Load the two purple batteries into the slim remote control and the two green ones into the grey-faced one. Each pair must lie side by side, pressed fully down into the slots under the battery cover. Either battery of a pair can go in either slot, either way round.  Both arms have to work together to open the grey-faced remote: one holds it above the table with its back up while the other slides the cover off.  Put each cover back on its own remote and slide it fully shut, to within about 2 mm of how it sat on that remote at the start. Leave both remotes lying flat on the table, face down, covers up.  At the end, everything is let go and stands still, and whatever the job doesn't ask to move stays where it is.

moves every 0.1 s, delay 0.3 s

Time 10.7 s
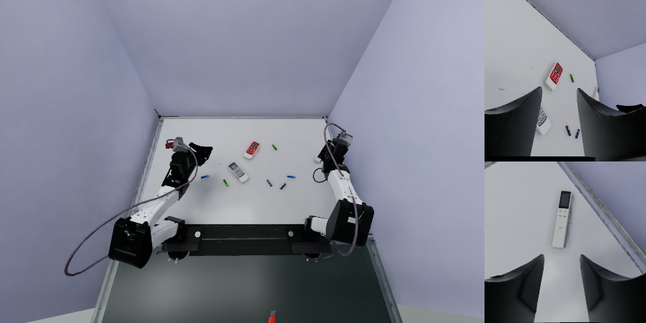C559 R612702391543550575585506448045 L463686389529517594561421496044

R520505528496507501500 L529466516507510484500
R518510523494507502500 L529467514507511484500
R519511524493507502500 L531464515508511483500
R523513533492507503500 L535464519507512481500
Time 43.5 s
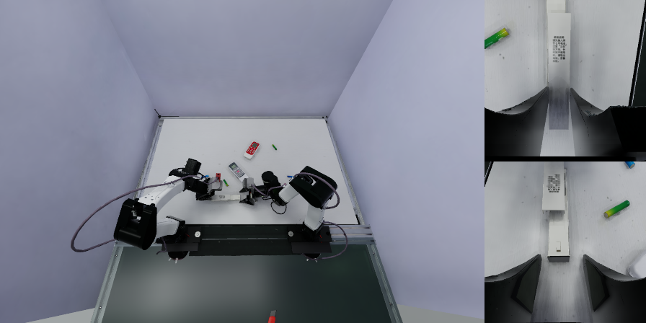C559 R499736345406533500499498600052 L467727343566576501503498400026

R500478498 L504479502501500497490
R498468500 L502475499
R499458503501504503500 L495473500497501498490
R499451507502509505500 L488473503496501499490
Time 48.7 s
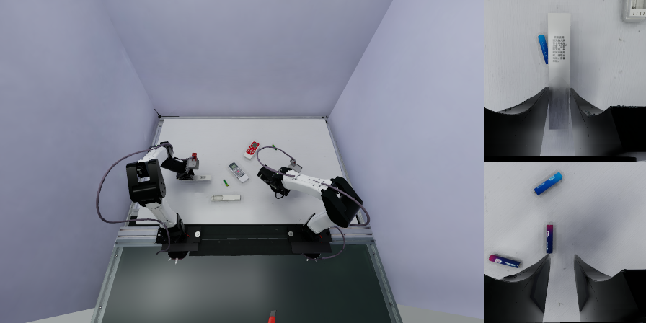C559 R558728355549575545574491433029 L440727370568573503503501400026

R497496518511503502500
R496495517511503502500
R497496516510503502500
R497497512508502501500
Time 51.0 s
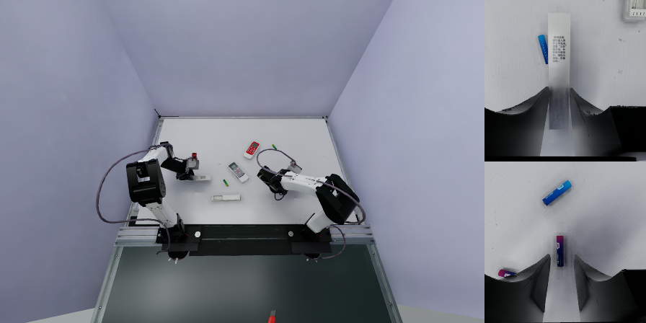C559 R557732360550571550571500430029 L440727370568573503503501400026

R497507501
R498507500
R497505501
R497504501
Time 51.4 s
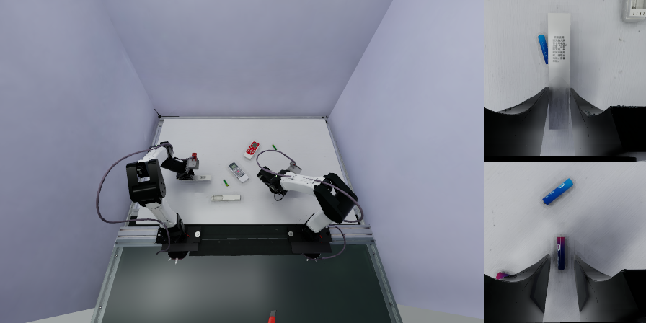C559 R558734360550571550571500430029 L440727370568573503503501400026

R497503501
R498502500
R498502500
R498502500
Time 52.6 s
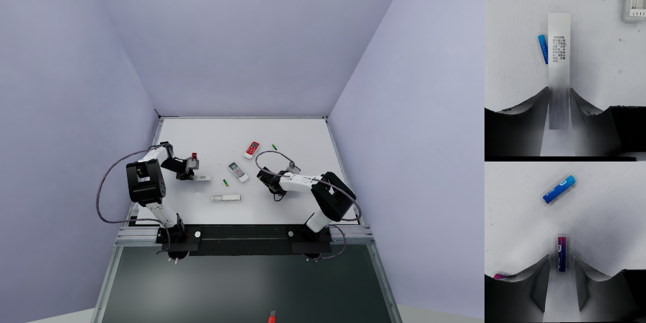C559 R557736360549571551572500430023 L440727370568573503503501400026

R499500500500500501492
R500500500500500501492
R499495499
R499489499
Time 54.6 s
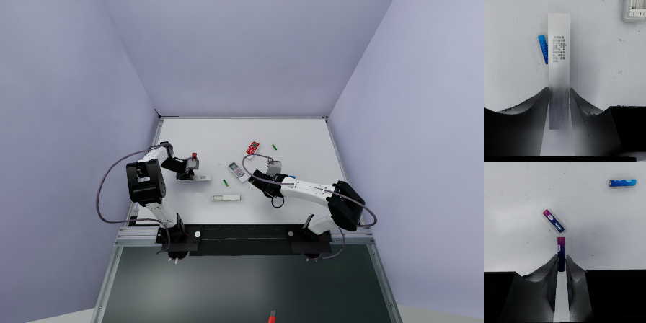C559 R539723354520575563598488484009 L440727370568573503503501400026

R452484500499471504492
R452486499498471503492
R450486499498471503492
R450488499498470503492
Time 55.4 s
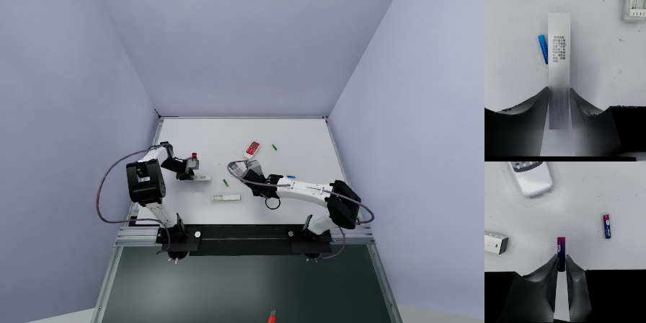C559 R520720351489580558592487536009 L440727370568573503503501400026

R450488496498470505492
R449488496498470505492
R449489495498469505492
R448488495498469505492
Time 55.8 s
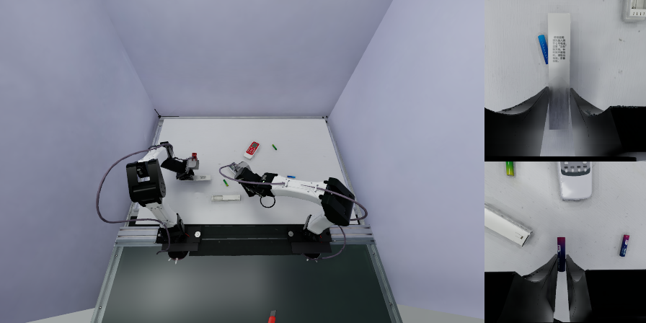C559 R511720349476583550579487560009 L440727370568573503503501400026

R449488494498469505492
R449488493498469505492
R451490492497469504492
R453492490497469503492
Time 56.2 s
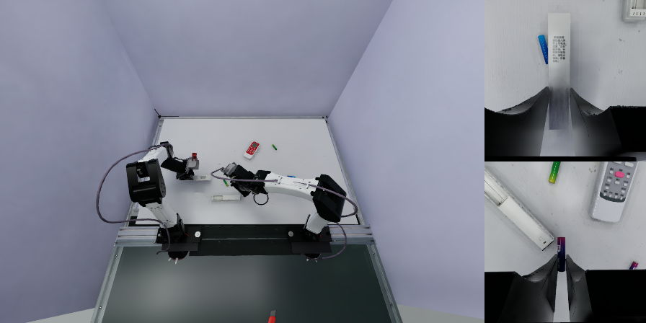C559 R501720348465586538560490579009 L440727370568573503503501400026

R456494489496469502492
R458496488496469502492
R461498487496470502492
R465499487496473502492
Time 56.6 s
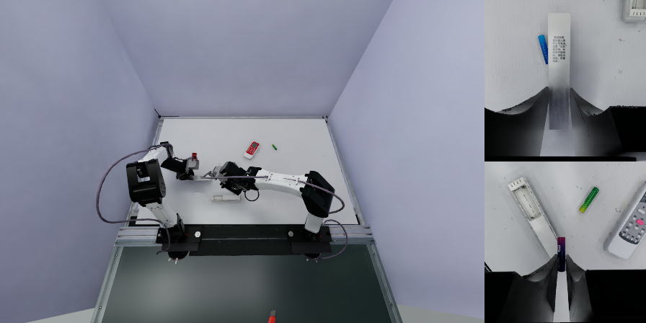C559 R489720348456586525537492592009 L440727370568573503503501400026

R470499487496476502492
R478496490496483502492
R483498492497488503492
R486500493497491503492
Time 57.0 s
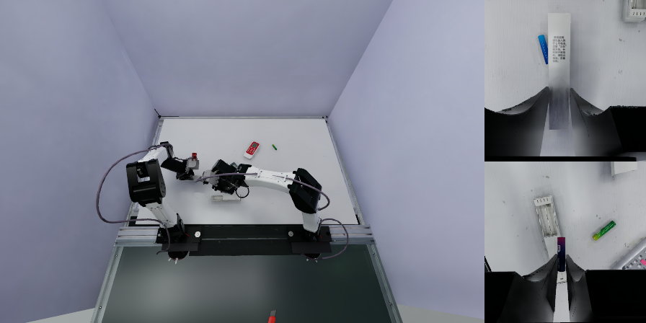C559 R480722346453588511513495599009 L440727370568573503503501400026

R486501494498493503492
R486503494498494503492
R485502495498494504492
R484501495498495505492
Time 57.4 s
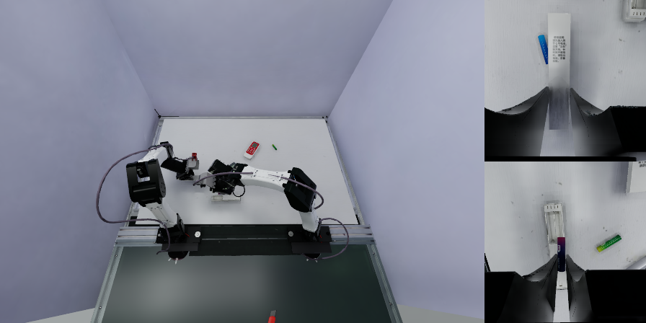C559 R478723345453588505503496600009 L440727370568573503503501400026

R483500496498495505492
R483498497499496505492
R484496497499496506492
R484493498499497506492
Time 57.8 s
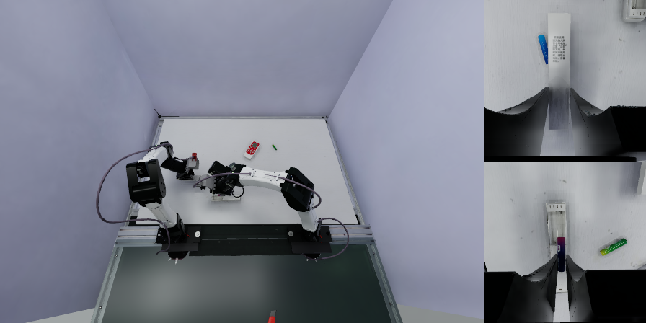C559 R478726345455589502500497600009 L440727370568573503503501400026

R484492498499497507492
R484492498499497506492
R485493498499498506492
R488494499500498504492
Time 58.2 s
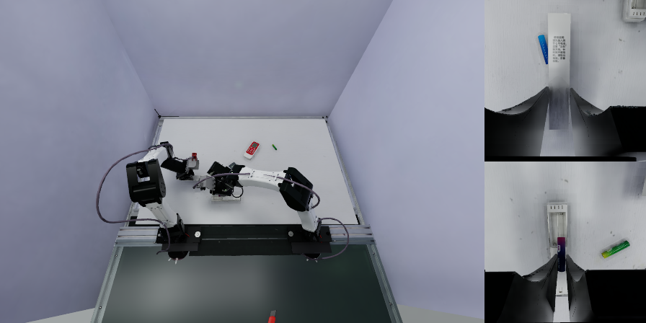C559 R478727344455589501498498600009 L440727370568573503503501400026

R493496499
R497499500
hold
hold
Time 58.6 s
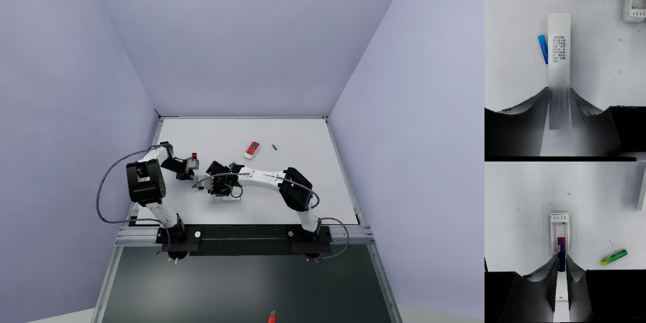C559 R474726344451587500496498600009 L440727370568573503503501400026

hold
hold
hold
R500503501
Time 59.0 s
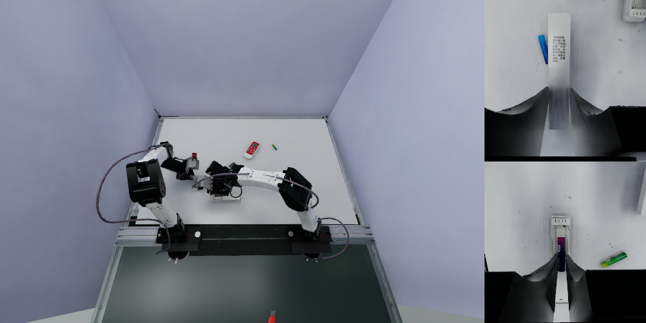C559 R474726344450587499496498600009 L440727370568573503503501400026

R498507502
R498507502
R497508502
R497507502
R497504502
R497505502
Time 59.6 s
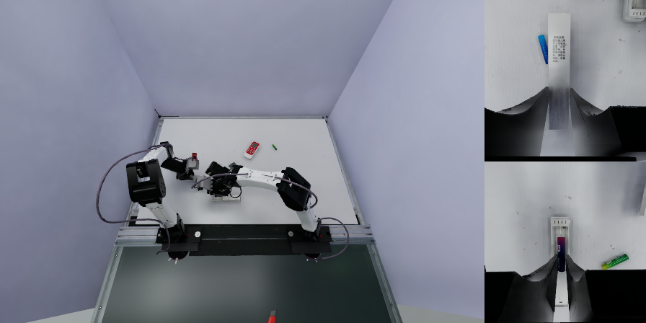C559 R473728344451587499496499600009 L440727370568573503503501400026

R497506501
R498506501
R499506501
R499504500
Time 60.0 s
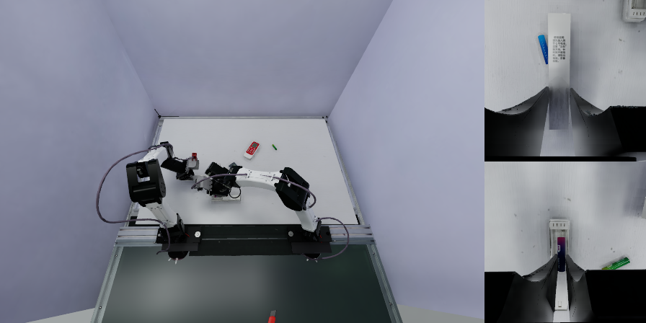C559 R473729344451587499496499600009 L440727370568573503503501400026

R500504500
R501504500
R502504499
R502504499
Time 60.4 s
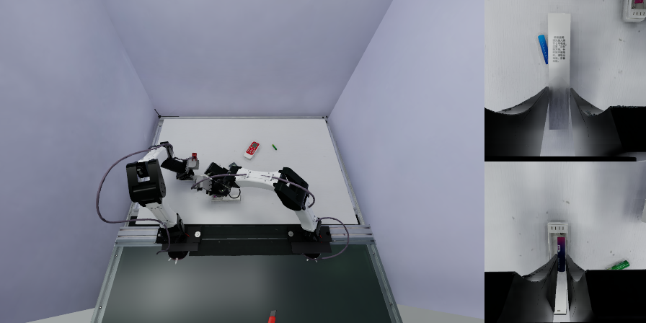C559 R472730344450587499496498600009 L440727370568573503503501400026

R502504499
R503504499
R503504499
R503504499
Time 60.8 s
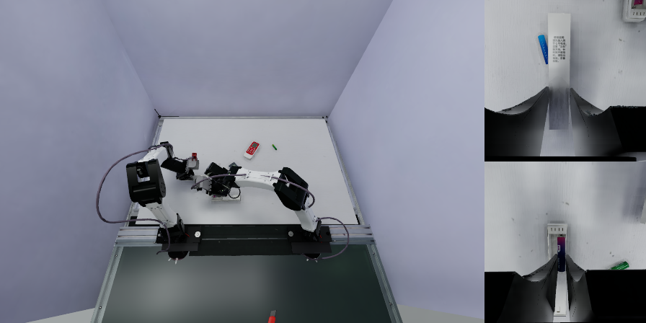C559 R471730345450587500496498600009 L440727370568573503503501400026

R504504499
R504504499
R503503499
R502501500
hold
R499500501
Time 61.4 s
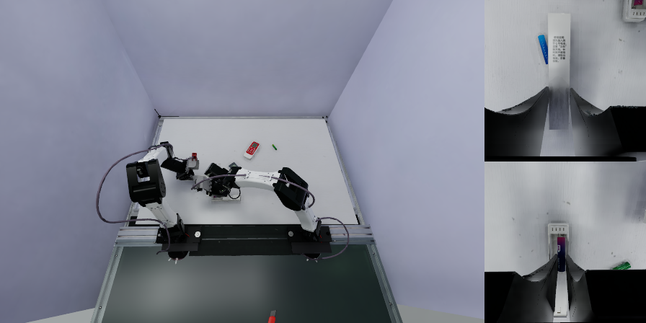C559 R472731344450587499496498600009 L440727370568573503503501400026

R498501500
R496501500
R495501500
R495499501
R495498501
R495498501
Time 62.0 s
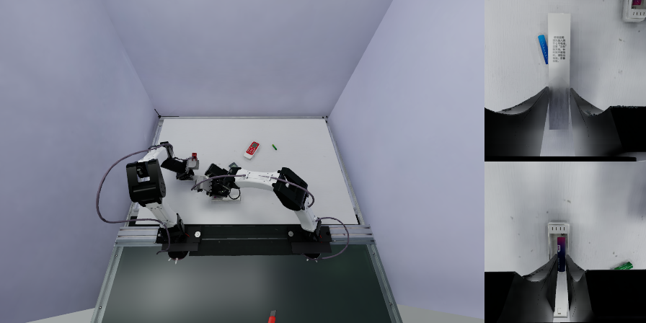C559 R472732344451587499496498600009 L440727370568573503503501400026

R495497501
R495497501500501502514
R495498501500501502505
R496498501
R497498501500500501495
R498498501
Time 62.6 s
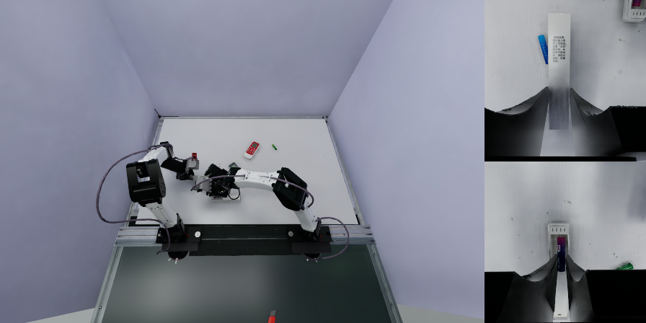C559 R472732344451587500496498600014 L440727370568573503503501400026

R499498500
R500498500
R500492500
R500487499
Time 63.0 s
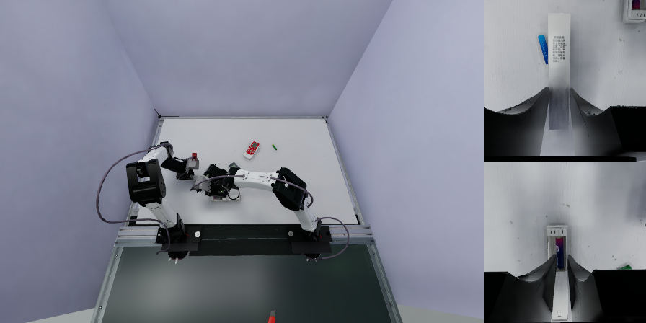C559 R471732344450587500496498600013 L440727370568573503503501400026

R501482499
R503479498
R505478497
R505475497
R507469499499501500500
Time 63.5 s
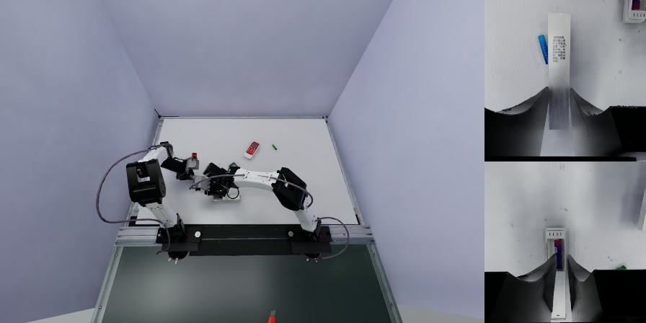C559 R470730345450586501496497600013 L440727370568573503503501400026

R509463501
R523461504500507501500
R535460507501512503500
R547466510502517505515
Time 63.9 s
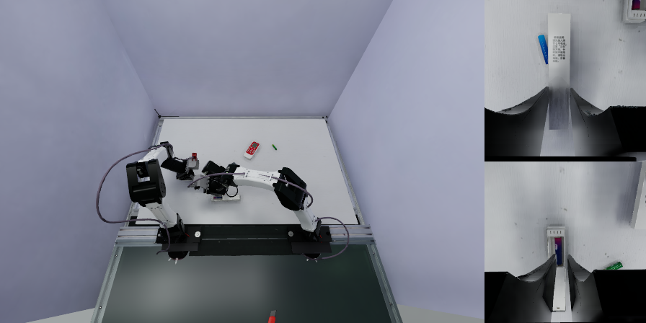C559 R469726345451587500496498600013 L440727370568573503503501400026

R555475515503521505515
R545485516503520504511
R541491517504520505500
R540493518504520506500
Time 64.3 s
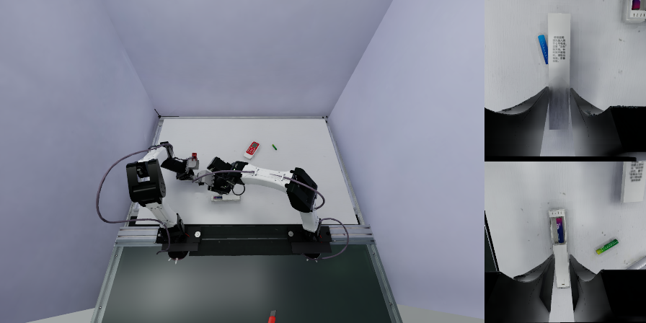C559 R478717345449586504505498600022 L440727370568573503503501400026

R540495516504519506500
R541492519505520506500
R540491520506521507500
R538494517505519506500
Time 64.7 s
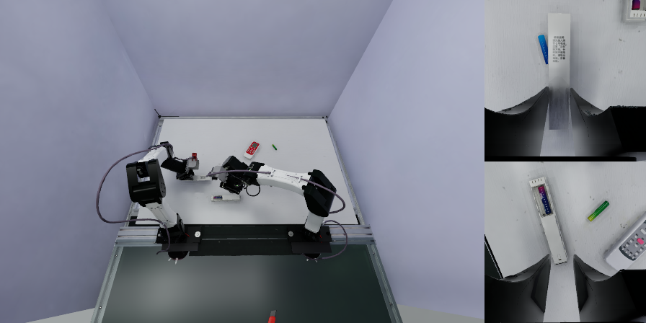C559 R491717347449585514523498597028 L440727370568573503503501400026

R542496517505520506500
R543497518505521506500
R541499516505520506500
R542499517505520506500
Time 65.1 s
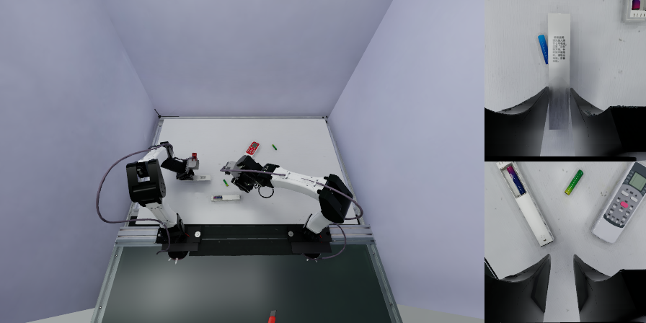C559 R503716351449582525540497592028 L440727370568573503503501400026

R542500518506520506500
R540501517505519505500
R543504516505520505500
R544505516505520505500
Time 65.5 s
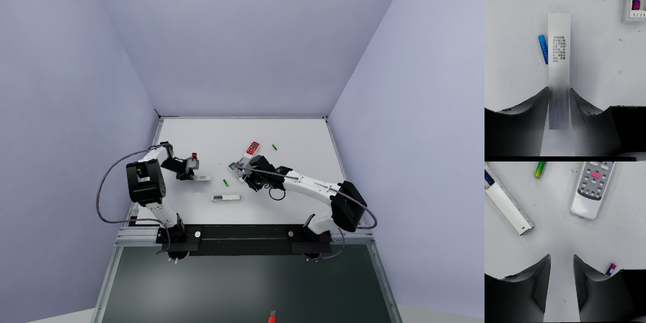C559 R515716355451579537556497583028 L440727370568573503503501400026

R542507514505519504500
R540508515505518504500
R534508514505516504500
R531509512505515503500
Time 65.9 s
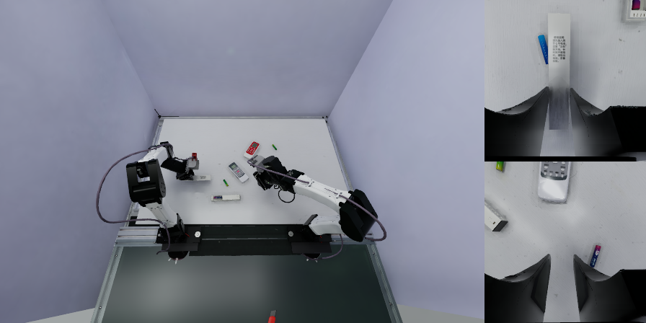C559 R527718358455576547571498571028 L440727370568573503503501400026

R527508510505513503500
R519504508505509502500
R515506507504507502500
R511508506504505501500
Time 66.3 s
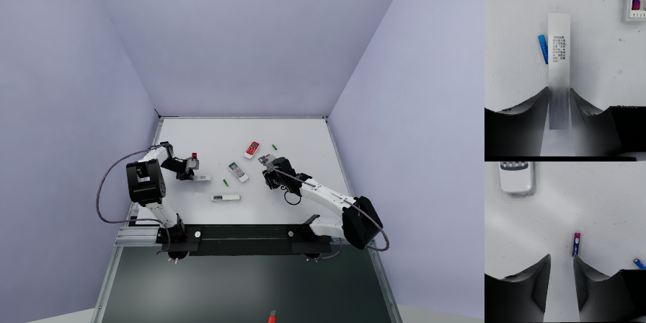C559 R537721361461574554581499559028 L440727370568573503503501400026

R510510504503504501500
R509511503503504500500
R508511504502504500500
R508512504502504500500
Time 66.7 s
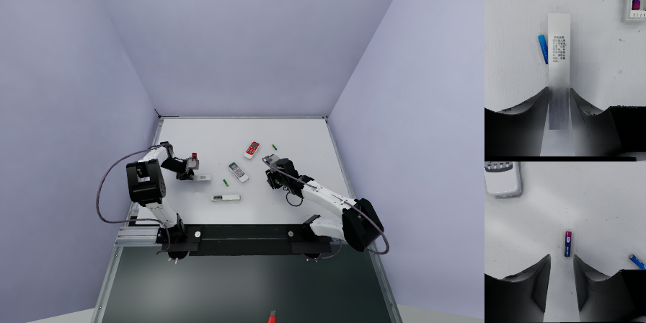C559 R540723362462572558583500555028 L440727370568573503503501400026

R509513503502504500500
R509510503502504500500
R508507502502503500500
R507504503502503500500
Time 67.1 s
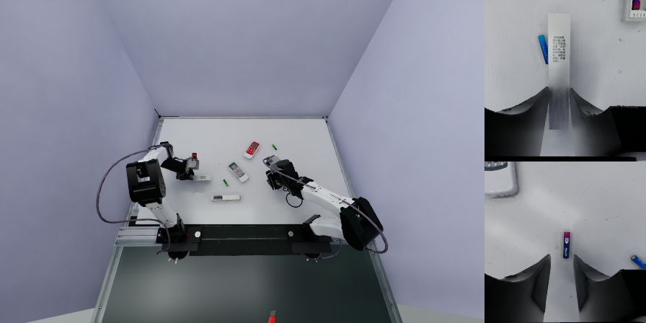C559 R540725363462572559584500554028 L440727370568573503503501400026

R507504502502503499500
R507505501
R508505500
R507505500
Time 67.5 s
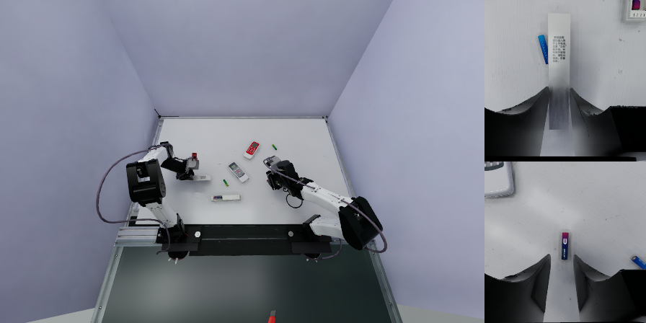C559 R540726363462571560585500553028 L440727370568573503503501400026

R505502501
R502499502
R500498502
R500498501
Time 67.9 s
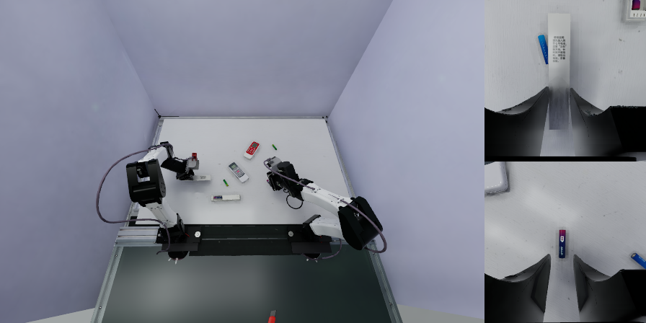C559 R542728363464571560585499552028 L440727370568573503503501400026

hold
hold
hold
R498504500
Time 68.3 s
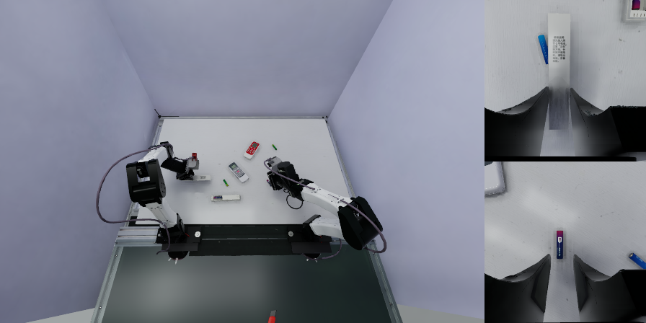C559 R542728364465571561586498551028 L440727370568573503503501400026

R495509500
R494514501
R494516501
R495512501
R494508502
R493507502
R493508501
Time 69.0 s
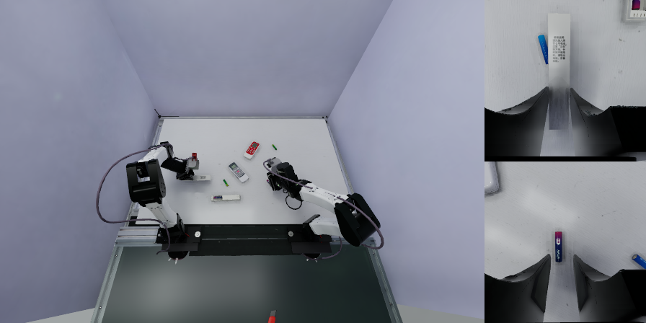C559 R542731364466571562587498550028 L440727370568573503503501400026

R495510499
R496510498
R496509498
R496509498
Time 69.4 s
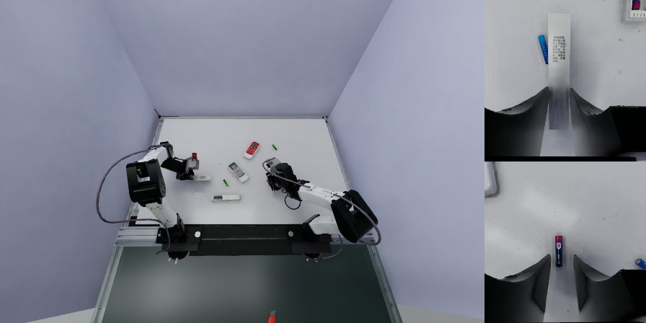C559 R541733365466570562587498550028 L440727370568573503503501400026

R496507499
R496505499
R497505498
R497504497
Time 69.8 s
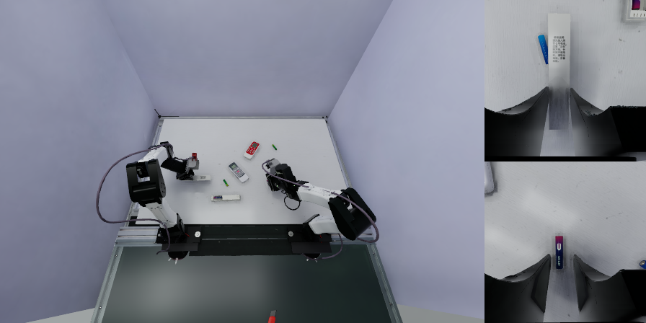C559 R541734365465570562587498550028 L440727370568573503503501400026

R498505497
R498505497
R498504497
R498503498
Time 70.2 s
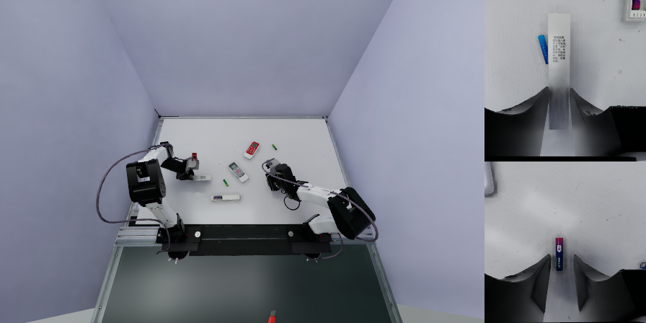C559 R541735365465570563587498550028 L440727370568573503503501400026

hold
hold
hold
hold
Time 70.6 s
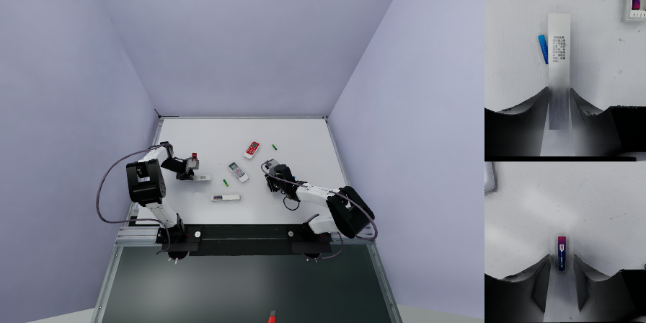C559 R540736365465571562586498551028 L440727370568573503503501400026

R500499500500501500472
R500500500499501500472
R500500500500501500484
R500500500500500500492
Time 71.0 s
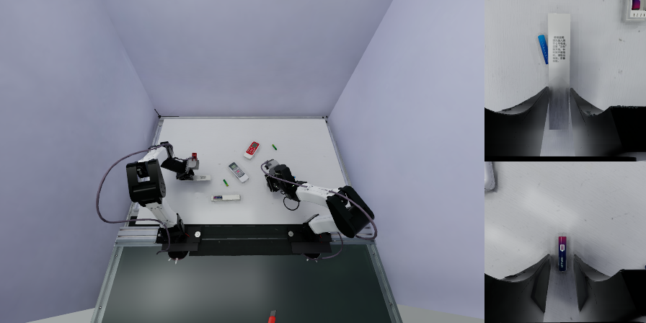C559 R540736365465571562586498551022 L440727370568573503503501400026

R500499500500500500492
R500499500500500500492
R500494500
R500488500
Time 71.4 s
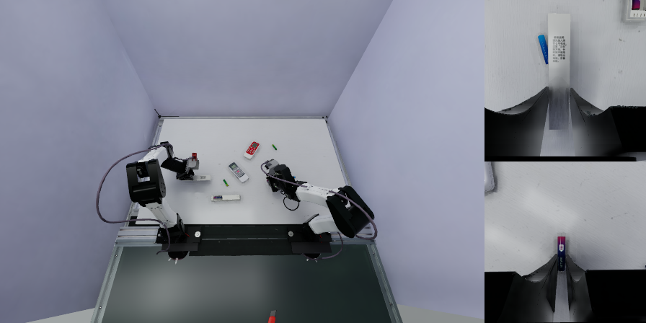C559 R540736365465571562586499550009 L440727370568573503503501400026

R500478500
R500468500
R487461498500494500492
R476462493499489498492
R465473486496484496492
R461482481495481494492
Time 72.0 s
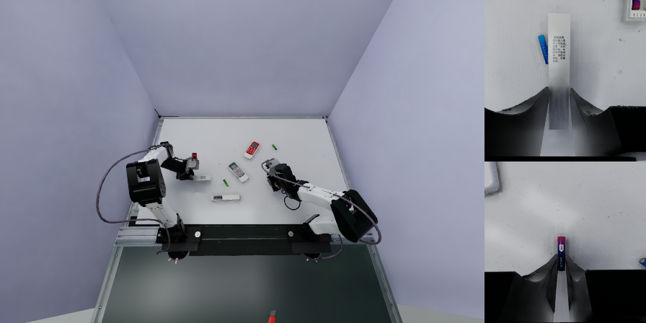C559 R540731364465570562586499550009 L440727370568573503503501400026

R468489483495483493492
R468493483495481493492
R465492483496480493492
R466491485497481494492
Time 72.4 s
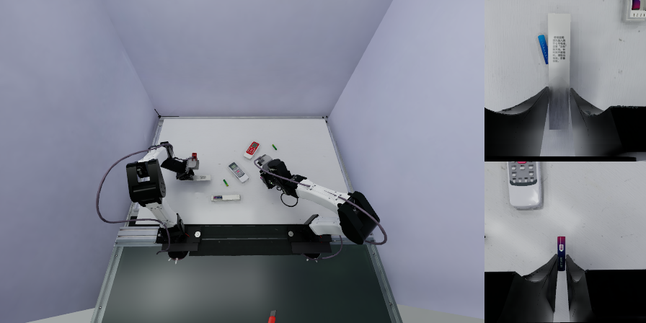C559 R529722362458571556579498562009 L440727370568573503503501400026

R462491484497480495492
R462492483497479495492
R466493485497481495492
R463493484497479495492
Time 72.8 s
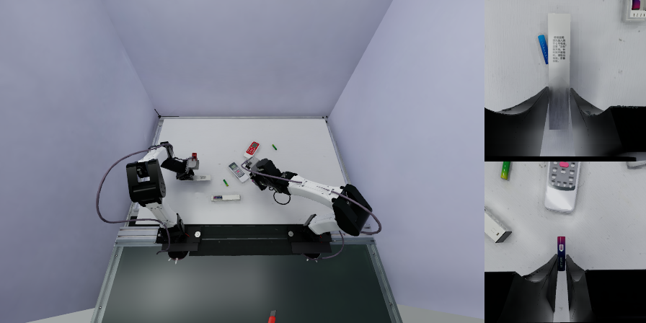C559 R519720358453575547567495574009 L440727370568573503503501400026

R462493483496479495492
R466493485497480495492
R464494482496479495492
R464496481496478495492
